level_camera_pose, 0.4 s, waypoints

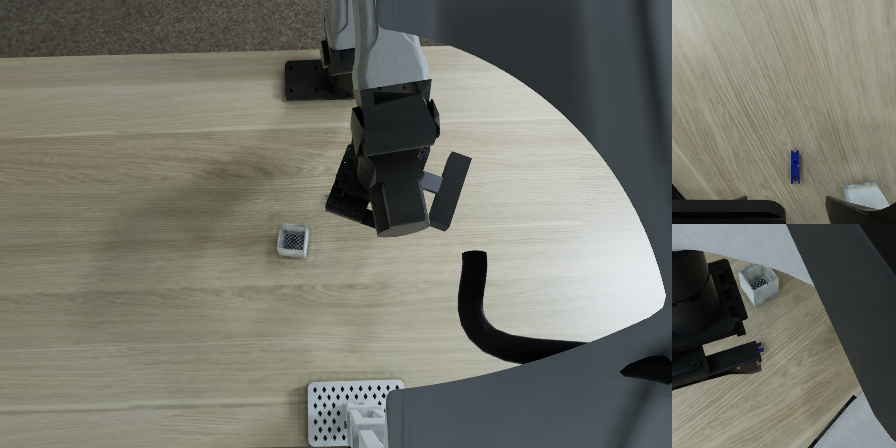R 8 711 273, -2 100 6, -35 5 -94, 74. Camera 769, -1 96 29, 100 1 0
R502678318498600506465505406074

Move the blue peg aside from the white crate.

R502677316499600501471501404074
